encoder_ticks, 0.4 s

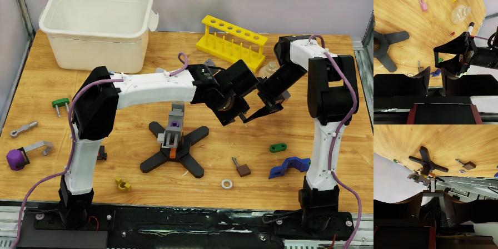R joints 9 106 78 -67 -42 52, 274 -126 144, -17 65 -74, -74 -58 -34, 55. L joints -67 107 92 -44 -30 -89, 240 -106 175, 63 -21 -75, 35 -78 51, 30. Camera -668 0 1199, 64 2 -77, 3 -100 0
2151,3252,2934,1280,1572,2636,55,1291,3265,3100,1547,1709,1030,30

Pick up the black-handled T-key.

2146,3239,2941,1263,1551,2637,15,1290,3265,3100,1557,1688,1032,30
